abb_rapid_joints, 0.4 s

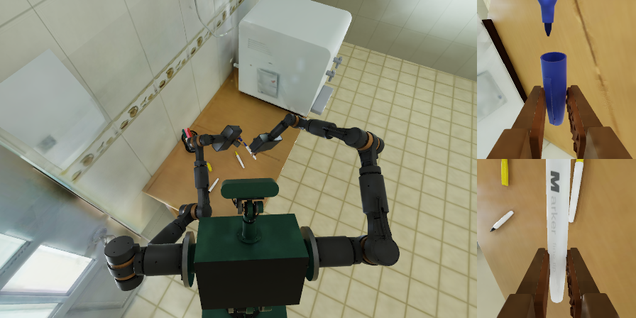R joints 40 86 123 57 -3 50 -21, 514 -69 133, -9 51 -86, 43 -76 -49, 9. L joints 3 120 69 64 4 -82 -36, 618 7 134, 50 -52 -69, -35 61 -71, 12. Camera -119 46 1204, 49 -3 -87, -5 -100 1
T_ROB_R: MoveAbsJ [39.5,85.9,122.9,57.2,-2.9,49.6,-21.0], vmax, fine, tool0;
T_ROB_R: g_MoveTo 9.3;
T_ROB_L: MoveAbsJ [3.1,120.0,69.0,63.5,3.7,-82.4,-36.0], vmax, fine, tool0;
T_ROB_L: g_MoveTo 12.2;

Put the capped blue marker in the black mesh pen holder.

T_ROB_R: MoveAbsJ [39.7,86.3,122.8,57.5,-2.9,49.1,-20.7], vmax, fine, tool0;
T_ROB_R: g_MoveTo 0.0;
T_ROB_L: MoveAbsJ [3.2,120.4,69.2,63.9,4.2,-82.7,-36.6], vmax, fine, tool0;
T_ROB_L: g_MoveTo 0.0;
